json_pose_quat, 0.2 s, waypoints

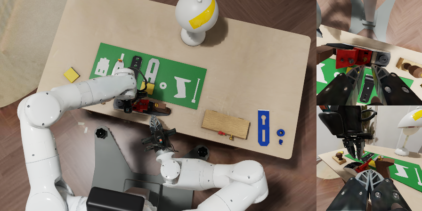R 375 -16 95, 82 48 -30, 50 -86 1, 0. L 442 90 80, 1 0 -100, -22 98 0, 15. Camera 163 -93 1413, 20 5 -98, 20 -98 -1
{"right": {"position": [0.375, -0.016, 0.095], "rotation": [0.151, -0.779, -0.213, -0.570], "gripper": 0.000}, "left": {"position": [0.442, 0.090, 0.080], "rotation": [0.006, -0.109, 0.994, 0.001], "gripper": 0.015}}

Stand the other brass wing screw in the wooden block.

{"right": {"rotation": [0.152, -0.779, -0.213, -0.570]}, "left": {"position": [0.441, 0.081, 0.078], "rotation": [0.002, -0.056, 0.998, 0.001]}}
